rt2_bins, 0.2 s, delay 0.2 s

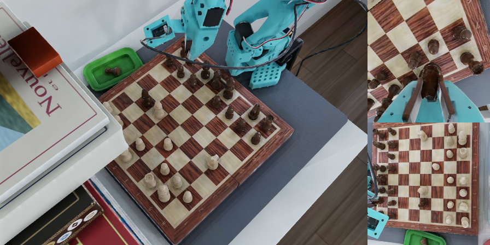R 101 -70 100, 18 -9 -98, -49 -87 -1, 10. Camera 357 203 573, -29 -33 -90, -74 67 0

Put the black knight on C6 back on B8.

0 124 127 117 128 128 119 255
